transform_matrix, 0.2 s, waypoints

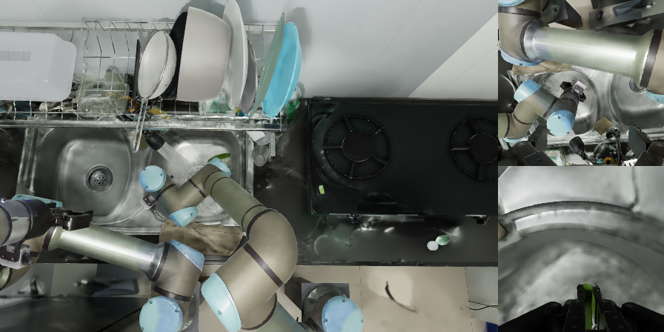R 377 286 -56, -1 0 -100, 73 69 -1, 10. L 265 411 458, 22 -17 -96, 21 97 -13, 87. Camera 179 29 1295, 23 -1 -97, 1 -100 2
right matrix: -0.685 0.728 -0.010 0.377 0.729 0.685 -0.004 0.286 0.004 -0.010 -1.000 -0.056; gripper: 0.010
left matrix: -0.954 0.207 0.216 0.265 0.171 0.970 -0.175 0.411 -0.246 -0.130 -0.961 0.458; gripper: 0.087

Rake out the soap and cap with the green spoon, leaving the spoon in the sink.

right matrix: -0.683 0.730 -0.026 0.382 0.730 0.683 0.006 0.288 0.022 -0.015 -1.000 -0.098; gripper: 0.000
left matrix: -0.954 0.207 0.216 0.265 0.171 0.970 -0.174 0.411 -0.245 -0.130 -0.961 0.458
